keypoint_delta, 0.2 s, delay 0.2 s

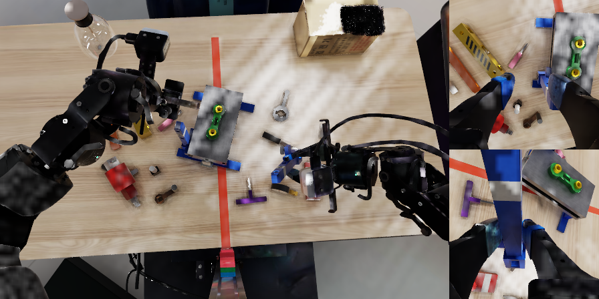R 125 596 103, -74 66 16, -15 -39 91, 18. L -110 543 226, 10 92 39, 98 -1 -22, 34. Camera 750, 1 98 22, 100 -1 0

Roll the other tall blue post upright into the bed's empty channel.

R457537475464449516477468486 L500500500496500501504500499
